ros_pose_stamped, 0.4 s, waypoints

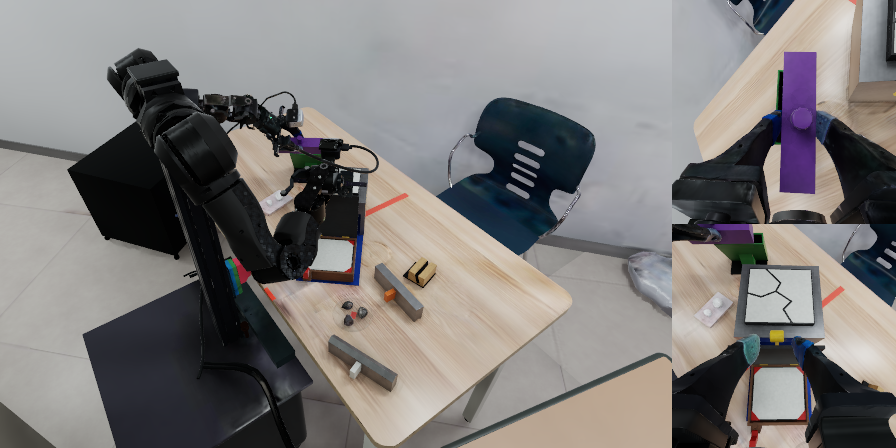R 327 -26 193, 49 60 -64, 77 -63 0, 35. L 383 233 152, 70 -13 -70, -54 -74 -41, 32. Camera -124 -718 825, 41 61 -68, 83 -56 0
right_pose: {position: {x: 0.3270, y: -0.0256, z: 0.1928}, orientation: {x: -0.817, y: -0.388, z: -0.385, w: 0.182}}
right_gripper: {position: 0.0353}
left_pose: {position: {x: 0.3826, y: 0.2326, z: 0.1524}, orientation: {x: -0.850, y: 0.355, z: -0.380, w: 0.079}}
left_gripper: {position: 0.0318}

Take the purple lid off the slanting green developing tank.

right_pose: {position: {x: 0.3270, y: -0.0254, z: 0.1927}, orientation: {x: -0.817, y: -0.388, z: -0.385, w: 0.182}}
right_gripper: {position: 0.0360}
left_pose: {position: {x: 0.2945, y: 0.2786, z: 0.1284}, orientation: {x: -0.884, y: 0.291, z: -0.366, w: -0.016}}
left_gripper: {position: 0.0000}
